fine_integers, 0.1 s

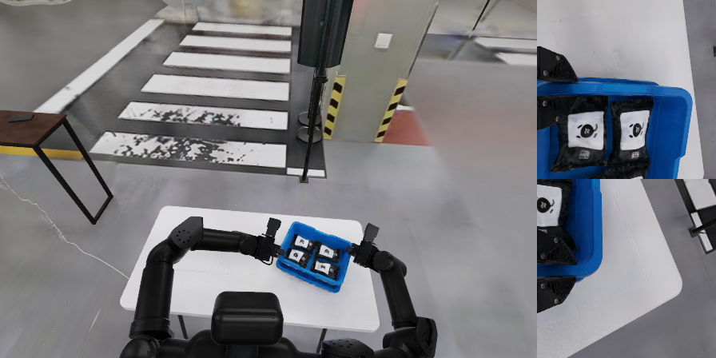R 565 -418 149, 52 -2 -85, -32 -93 -18, 17. L 531 -80 146, 42 -30 -85, -32 -93 17, 18. Camera -104 -53 1293, 69 4 -72, 8 -100 3
56514,-41841,14885,-28926,5492,-8251,1677,53144,-7959,14642,27792,-3936,6997,1759

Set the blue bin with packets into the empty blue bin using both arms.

56289,-41801,12539,-28984,5500,-8158,0,53041,-7897,12359,27809,-3987,6993,0
